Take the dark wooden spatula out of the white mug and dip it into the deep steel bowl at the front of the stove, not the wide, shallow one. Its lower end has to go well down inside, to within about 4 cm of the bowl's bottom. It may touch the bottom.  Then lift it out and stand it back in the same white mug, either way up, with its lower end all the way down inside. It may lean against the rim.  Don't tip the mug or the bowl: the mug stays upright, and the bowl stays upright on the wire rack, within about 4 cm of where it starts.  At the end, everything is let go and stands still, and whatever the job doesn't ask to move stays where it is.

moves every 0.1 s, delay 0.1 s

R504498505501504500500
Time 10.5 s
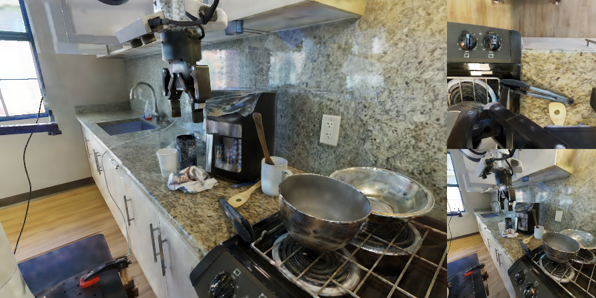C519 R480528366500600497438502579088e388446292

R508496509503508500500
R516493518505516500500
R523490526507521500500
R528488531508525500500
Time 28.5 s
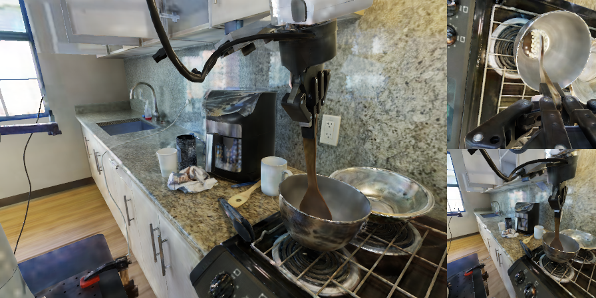C519 R536526344522594525561467572008e406441305

R497424502
R496420504
R493429520498502502491
R491441536498503502491
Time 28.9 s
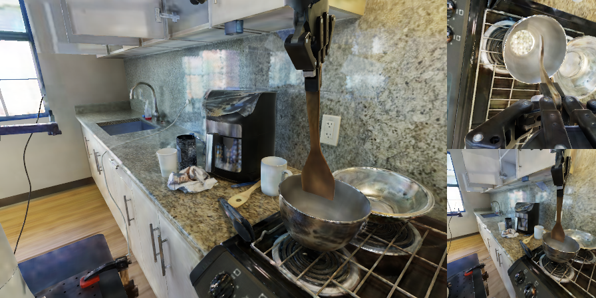C519 R536506346522594528560465572008e403441303

R490465546497503502491
R491484548497503502491
R492496545497503502491
R496502530497503502491
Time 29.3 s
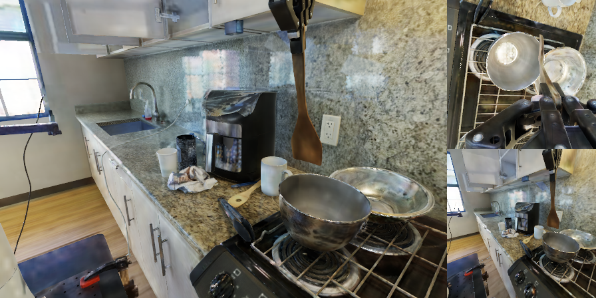C519 R532494360523593529559463572008e403441304

R499503530497503501491
R500503534497504500491
R499502541498504499491
R501502533498504499491
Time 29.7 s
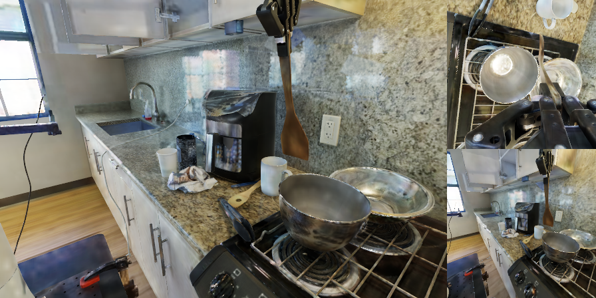C519 R529494371522593530559463572008e403441306

R500503534498503499491
R500504536498503499491
R499504542498503499491
R501504534498503499491
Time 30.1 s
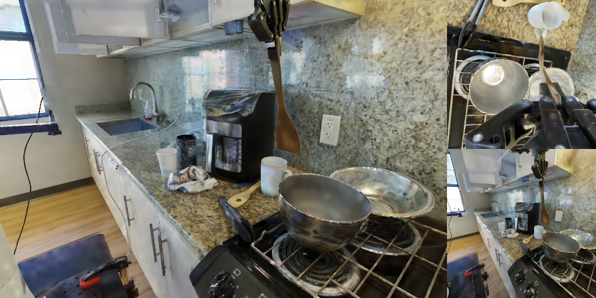C519 R527495382523592531559462571008e404441307

R501506535498504500491
R502508536498504500491
R501509542498504499491
R502507534497503499491
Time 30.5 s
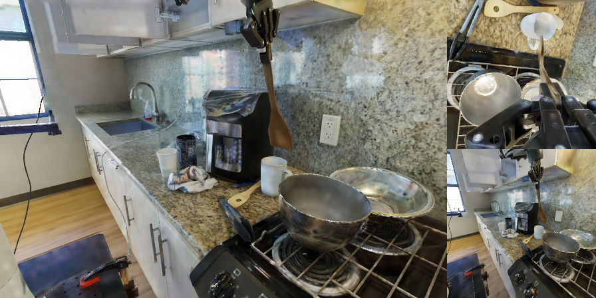C519 R524497395523592531559461571008e407441310

R502509535497503499491
R502510533498503500491
R503510533499503500491
R503510531499503500491
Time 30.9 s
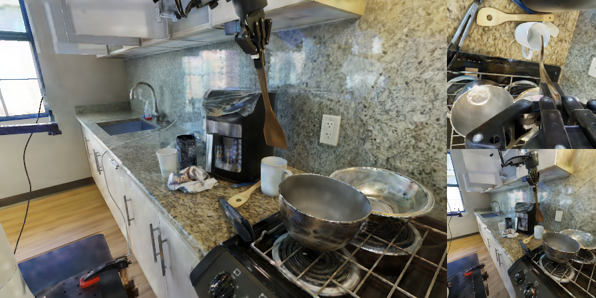C519 R522499403524592531559461571008e409441313

R504508525498503499491
R506509518498503499491
R506510513498503499491
R507511510498503500491
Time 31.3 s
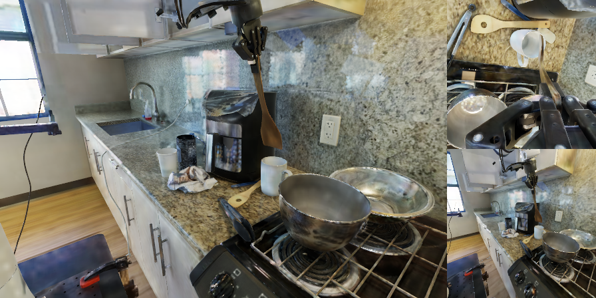C519 R521502410524592531559461571008e412441315

R507511509498503500491
R506511508498503500491
R506510508498503499491
R505510508498503499491
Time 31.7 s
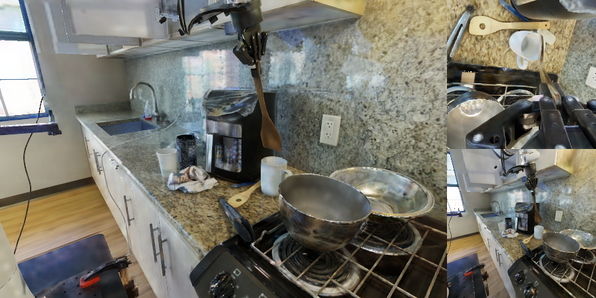C519 R522505413524592531559461571008e414442316

R504509506498503499491
R504507504498503500491
R504505502498503500491
R504504502498503500491
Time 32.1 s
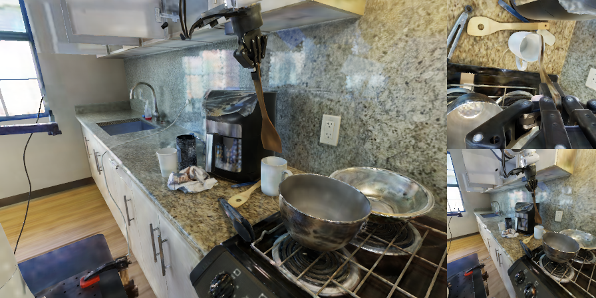C519 R522507414524592531559461571008e415442317

R504503502499503500491
R504503501499503500491
R503502502
R503501501
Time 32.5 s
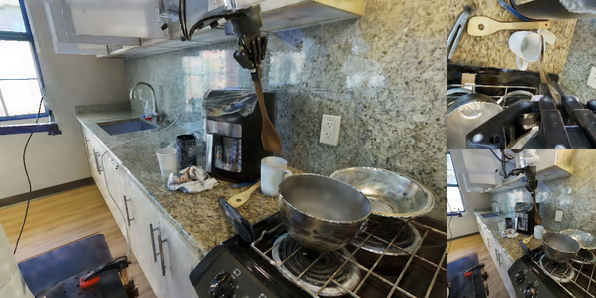C519 R522507414524592530560462570008e415442317

R503500501
R503499500
R502499499
hold
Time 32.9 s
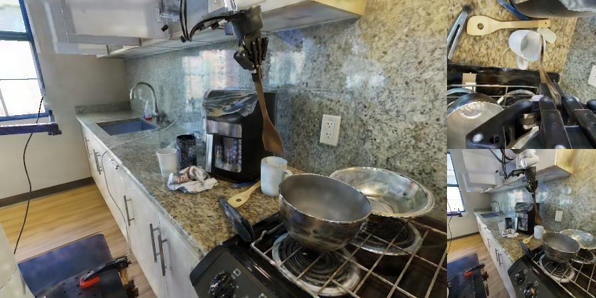C519 R523507414525592529561462570008e415442318

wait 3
R498507499
R497515499499500501491
R500526502498500501491
R502535504497500502491
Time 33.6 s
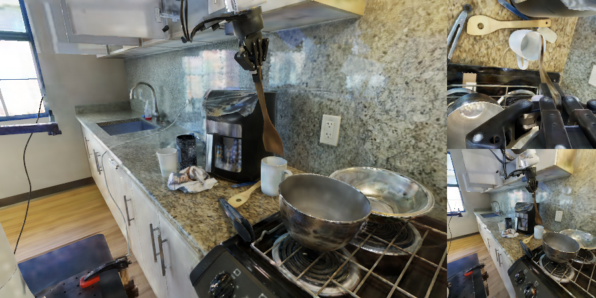C519 R523509414524593529561462570008e416442318

R508541510496500503491
R512544515495500504491
R512533514496500503491
R512532514497500502491
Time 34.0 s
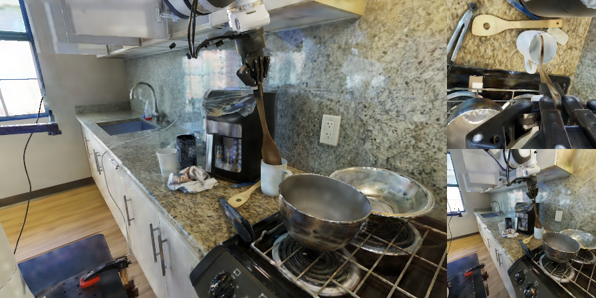C519 R525520416521595525562468572008e421443322

R510531512498500502491
R507528510
R504526506
R501523504501500499491
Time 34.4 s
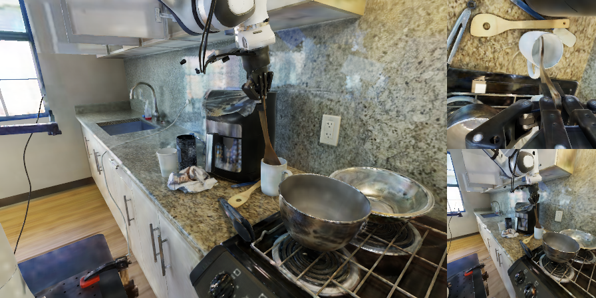C519 R528530419519596522562471573008e428445325

R499520502
R497518499
R495514497
R494511496501500498491
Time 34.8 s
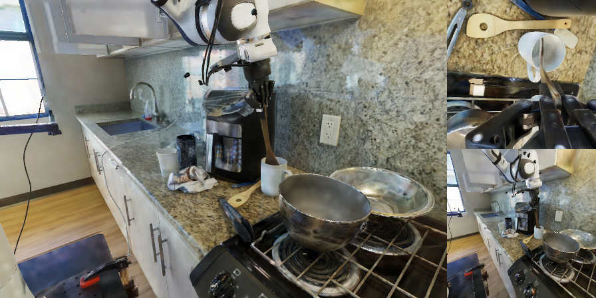C519 R529536420519595523562470572008e430446327

R493510495502500498491
R492510494502500497491
R491510493503500497491
R490508492503500497491
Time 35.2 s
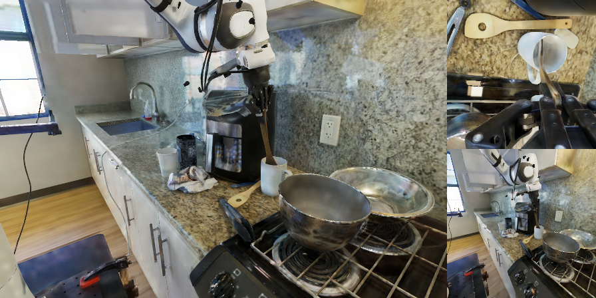C519 R529538420521595525562468572008e430446327

R490504492
R490502492
R491502493
R492501493
